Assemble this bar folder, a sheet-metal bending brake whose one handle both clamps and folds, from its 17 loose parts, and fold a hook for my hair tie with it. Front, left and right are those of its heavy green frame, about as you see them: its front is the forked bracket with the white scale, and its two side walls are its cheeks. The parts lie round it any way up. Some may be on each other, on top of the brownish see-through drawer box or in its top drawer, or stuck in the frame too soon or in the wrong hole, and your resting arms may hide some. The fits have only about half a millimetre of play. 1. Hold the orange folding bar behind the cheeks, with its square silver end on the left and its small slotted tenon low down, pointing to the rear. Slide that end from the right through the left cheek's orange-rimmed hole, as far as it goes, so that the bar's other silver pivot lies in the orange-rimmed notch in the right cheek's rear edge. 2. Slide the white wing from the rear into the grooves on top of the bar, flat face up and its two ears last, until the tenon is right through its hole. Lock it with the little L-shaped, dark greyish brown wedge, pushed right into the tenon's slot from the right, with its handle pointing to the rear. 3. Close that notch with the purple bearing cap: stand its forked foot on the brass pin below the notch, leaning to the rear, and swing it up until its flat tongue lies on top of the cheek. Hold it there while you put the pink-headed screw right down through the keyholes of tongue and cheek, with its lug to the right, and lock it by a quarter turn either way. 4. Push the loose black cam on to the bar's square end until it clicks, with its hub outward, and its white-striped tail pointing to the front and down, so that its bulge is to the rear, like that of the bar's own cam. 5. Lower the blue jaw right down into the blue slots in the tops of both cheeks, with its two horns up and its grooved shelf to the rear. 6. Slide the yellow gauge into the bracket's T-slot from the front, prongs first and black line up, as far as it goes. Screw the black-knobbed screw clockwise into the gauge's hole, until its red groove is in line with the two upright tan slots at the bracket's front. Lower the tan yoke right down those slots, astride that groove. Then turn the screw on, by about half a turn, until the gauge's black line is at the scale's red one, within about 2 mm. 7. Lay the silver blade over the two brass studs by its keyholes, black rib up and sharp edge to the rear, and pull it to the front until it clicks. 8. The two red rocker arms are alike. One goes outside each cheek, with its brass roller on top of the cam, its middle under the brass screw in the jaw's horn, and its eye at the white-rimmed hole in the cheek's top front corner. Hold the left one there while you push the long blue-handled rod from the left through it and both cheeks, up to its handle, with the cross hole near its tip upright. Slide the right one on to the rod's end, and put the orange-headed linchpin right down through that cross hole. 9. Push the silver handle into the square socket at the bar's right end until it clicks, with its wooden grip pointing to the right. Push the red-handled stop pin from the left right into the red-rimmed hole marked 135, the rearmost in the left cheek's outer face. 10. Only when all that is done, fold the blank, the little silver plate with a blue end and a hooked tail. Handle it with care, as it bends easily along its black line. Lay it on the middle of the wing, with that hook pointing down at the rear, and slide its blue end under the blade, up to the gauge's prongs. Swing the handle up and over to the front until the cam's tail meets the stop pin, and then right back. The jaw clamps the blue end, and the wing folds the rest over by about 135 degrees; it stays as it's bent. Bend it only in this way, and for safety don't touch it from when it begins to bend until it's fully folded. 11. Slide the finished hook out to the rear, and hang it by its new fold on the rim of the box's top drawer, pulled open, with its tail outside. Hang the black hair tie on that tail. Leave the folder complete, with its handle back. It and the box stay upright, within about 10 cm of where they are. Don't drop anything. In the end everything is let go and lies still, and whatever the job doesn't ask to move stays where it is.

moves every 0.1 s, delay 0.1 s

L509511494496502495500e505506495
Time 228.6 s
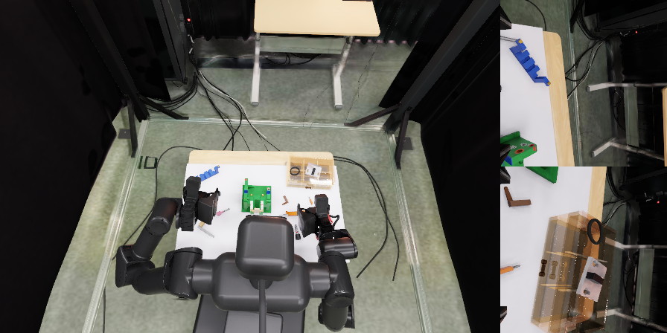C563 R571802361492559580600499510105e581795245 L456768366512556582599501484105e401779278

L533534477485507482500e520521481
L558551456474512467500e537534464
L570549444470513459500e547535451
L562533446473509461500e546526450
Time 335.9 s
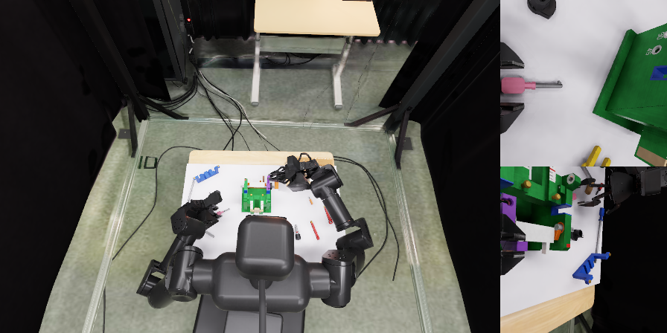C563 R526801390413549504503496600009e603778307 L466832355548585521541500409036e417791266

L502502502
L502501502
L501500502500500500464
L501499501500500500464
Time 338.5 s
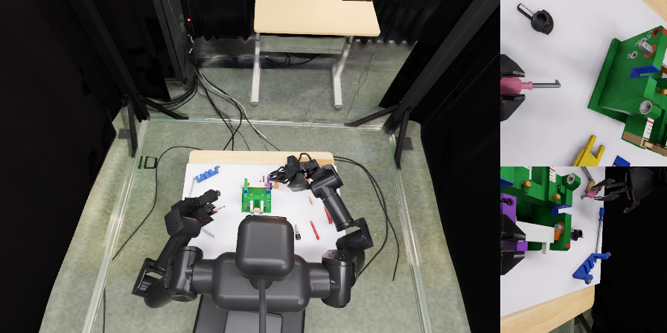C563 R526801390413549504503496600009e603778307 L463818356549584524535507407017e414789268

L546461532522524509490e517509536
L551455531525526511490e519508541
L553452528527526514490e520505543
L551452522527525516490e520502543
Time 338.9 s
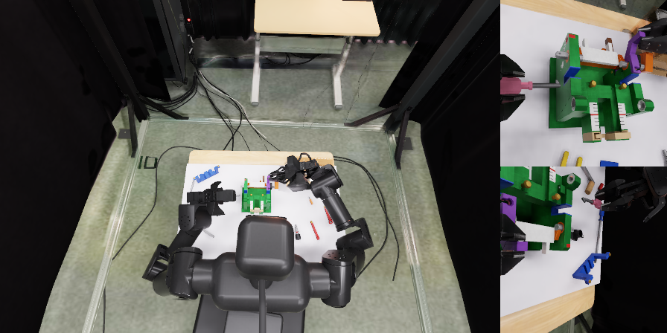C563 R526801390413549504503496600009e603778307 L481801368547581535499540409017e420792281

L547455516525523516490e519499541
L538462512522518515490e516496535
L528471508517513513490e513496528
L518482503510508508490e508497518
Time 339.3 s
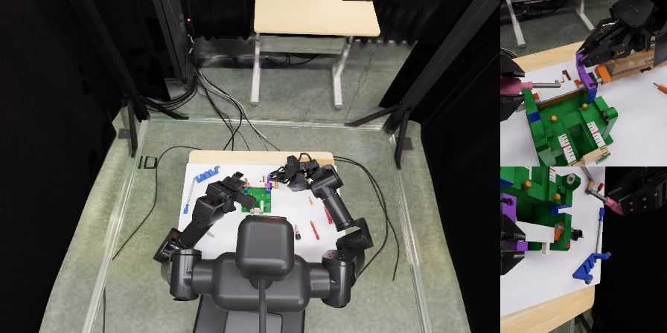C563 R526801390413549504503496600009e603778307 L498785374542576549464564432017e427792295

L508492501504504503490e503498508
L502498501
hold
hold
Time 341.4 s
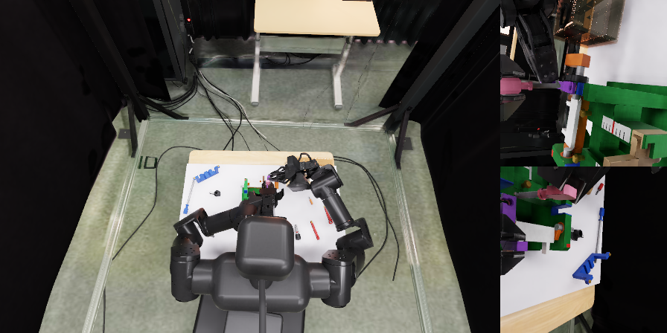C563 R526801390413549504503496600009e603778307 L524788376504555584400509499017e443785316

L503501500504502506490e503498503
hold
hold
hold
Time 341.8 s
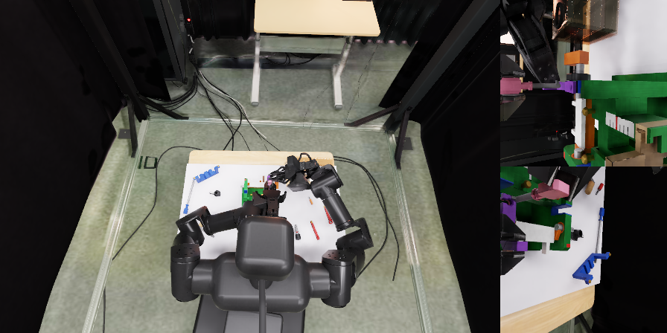C563 R526801390413549504503496600009e603778307 L525789376502550587400500502017e444784318

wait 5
L500501500
L500502500
L500503500
L500504500
L500503500
L499503500
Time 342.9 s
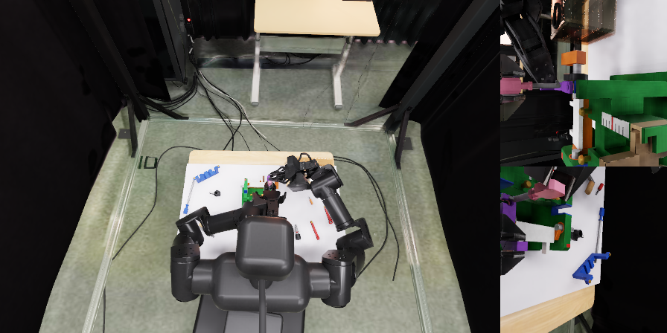C563 R526801390413549504503496600009e603778307 L525790376502550587400500502017e444785318

L499503501
L500504501
L500503501e503504495
L500502500e504504495
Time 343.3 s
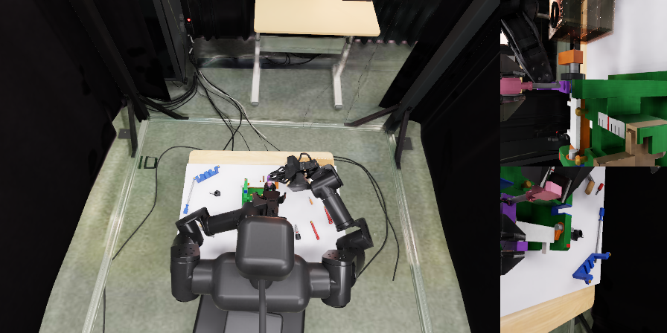C563 R526801390413549504503496600009e603778307 L525791376502550587400500502017e443785317

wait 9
L499500500
L499501500
L499503500
L499503500
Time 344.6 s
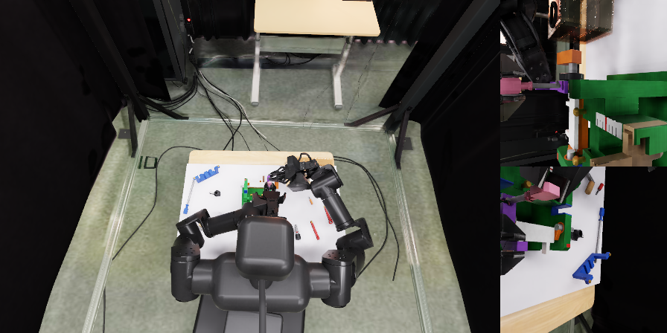C563 R526801390413549504503496600009e603778307 L525791376502550587400500502018e444786316

L499504500
L500504500
L500505500
L500504500
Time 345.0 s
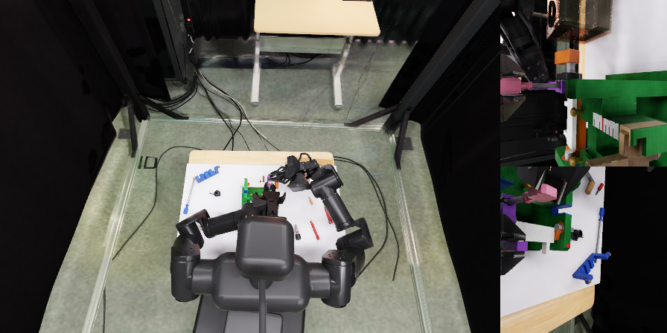C563 R526801390413549504503496600009e603778307 L525792377502550587400500502018e444787315

L499504499e502504494
L499505499e502505493
L500500500
L500500500
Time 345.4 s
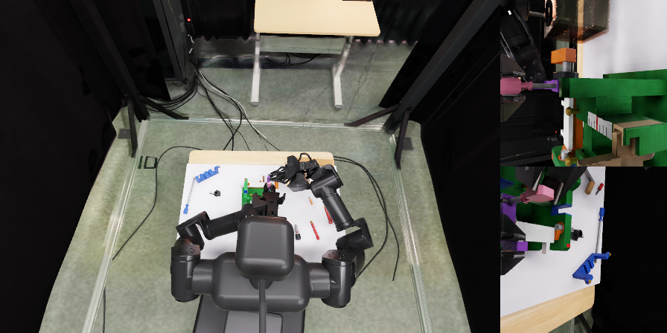C563 R526801390413549504503496600009e603778307 L525793376502550587400500502018e444788314

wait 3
L500500500
L500498500
L500498500
hold
L500498500500499500490
L500500500
L500502500
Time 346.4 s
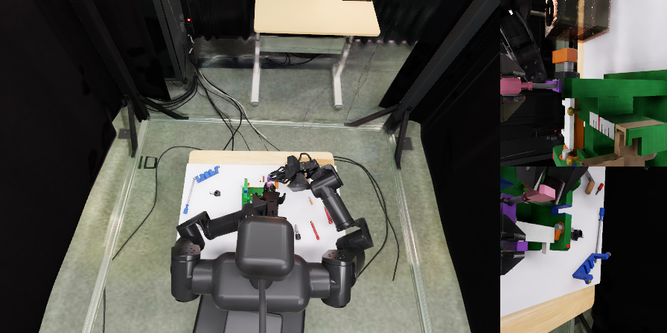C563 R526801390413549504503496600009e603778307 L525793376501550587400500501018e444788314

L500503500
L500504499
L500504499
L500504500e502504494
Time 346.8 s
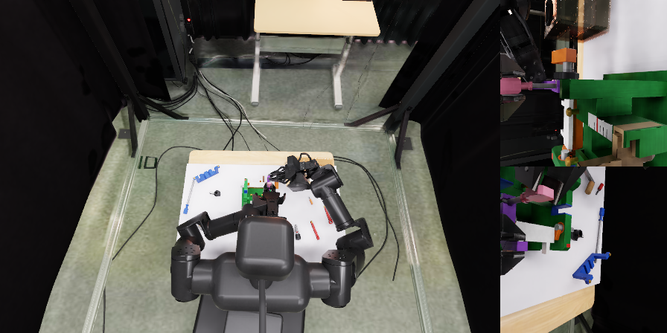C563 R526801390413549504503496600009e603778307 L525793376501550587400500501018e445788313

L500504500e502504494
L500504500
L500504500
L500504499
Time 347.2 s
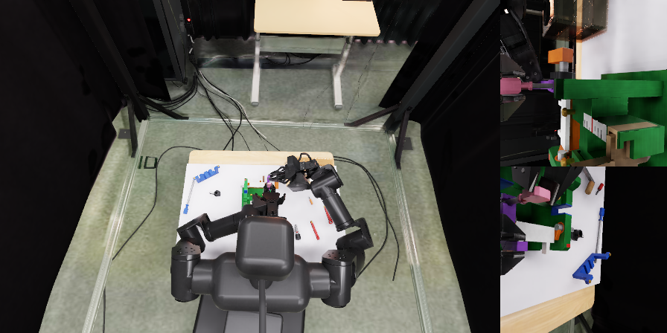C563 R526801390413549504503496600009e603778307 L525795376501550587400500501018e445789312

L500504499
L500504500
L500504500
L500504500
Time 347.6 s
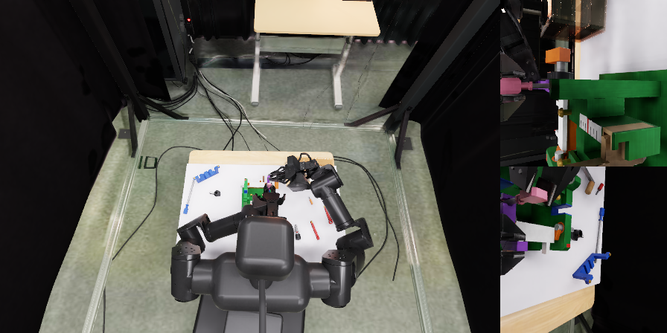C563 R526801390413549504503496600009e603778307 L525796376501550587400500501018e445789311

L500504499
L500505499
L500505500
L500504500
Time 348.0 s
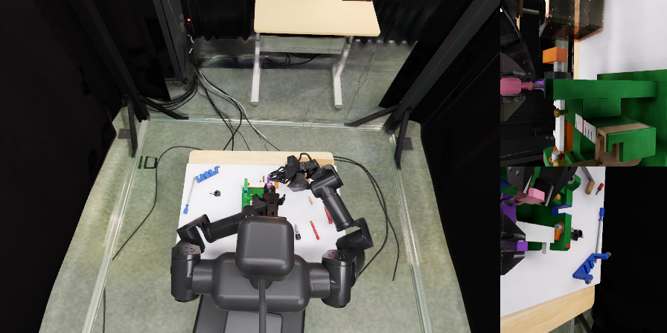C563 R526801390413549504503496600009e603778307 L525797376501550587400500501018e445789311

L500503500e502504495
L500504499e502504494
L500504499
L500504500
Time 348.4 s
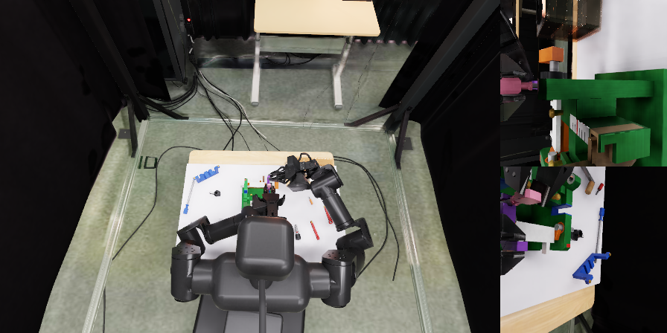C563 R526801390413549504503496600009e603778307 L525798376501550587400500501018e445790310

L500504500
L500503500
L500503499
L500504499
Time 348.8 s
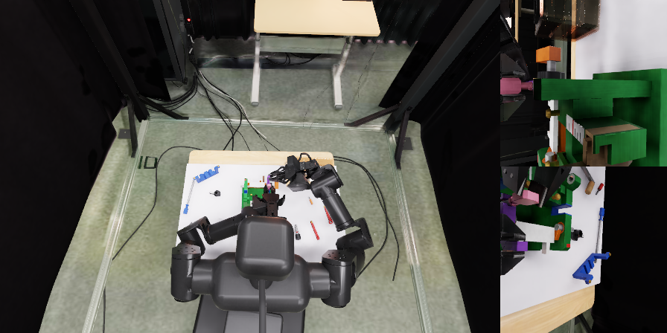C563 R526801390413549504503496600009e603778307 L525799376501550587400500501018e445791309

L500505500
L500505500
L500504499
L500503499
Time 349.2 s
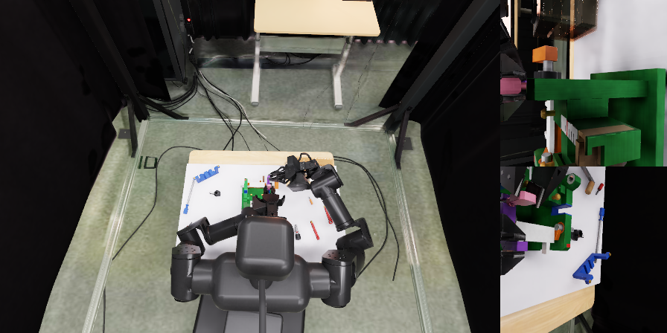C563 R526801390413549504503496600009e603778307 L525800376501550587400500501018e445791309

L500503500
L500503500
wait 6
R501501499499500500514
R501501499499500500507
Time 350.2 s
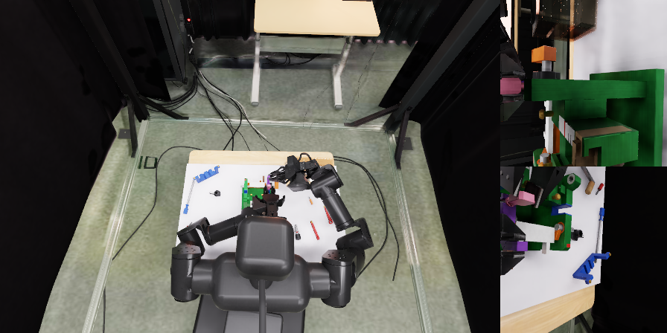C563 R526801390413549504503497600010e603778307 L525800376501550587400500501018e444791309

R500500499500500500505
hold
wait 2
R504496501
R509494501
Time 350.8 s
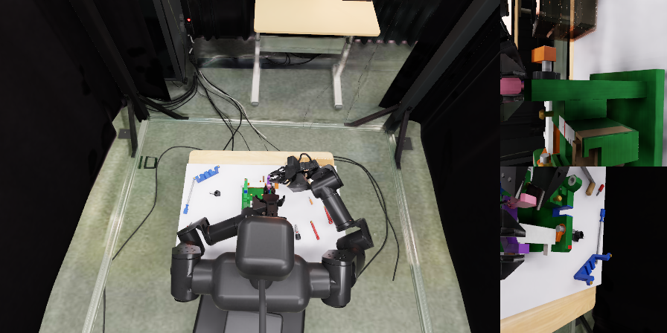C563 R526802389413549504502497600017e604778307 L525800376501550587400500501018e444791309

R511493501
R509494501
R507495500 L500501499500503500490
R507495500 L499501499500506500490
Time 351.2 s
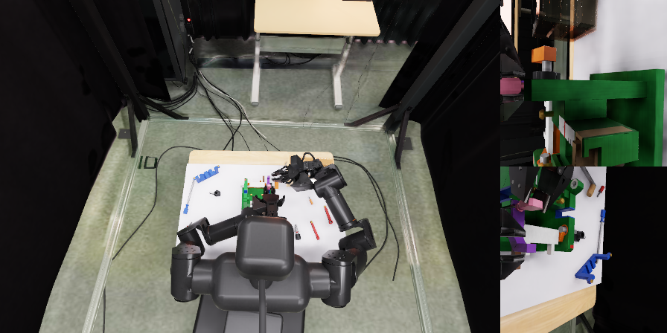C563 R530800389413549504502497600017e605777306 L525800376502549587400501502018e444791309

R507495500 L500501500500507501490
R506495501 L500501500500507501490
R505496501 L500501500500506500490
R505496501 L499500500500506500490
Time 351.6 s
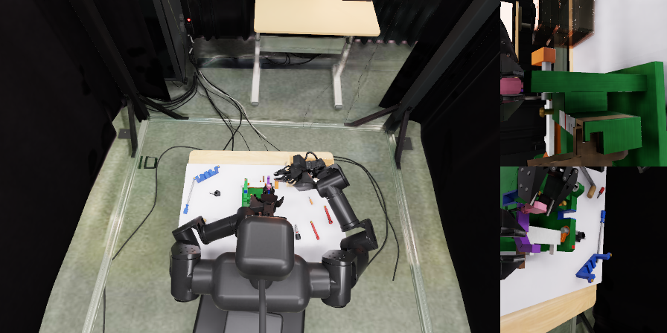C563 R532799389413549504502497600017e607776306 L525800376509549587401500511018e439789309

R505496501 L500500500499505500490
R503497501 L500500500500511501490
R500497501 L499500500500517501490
R500498500 L499500500500520500490
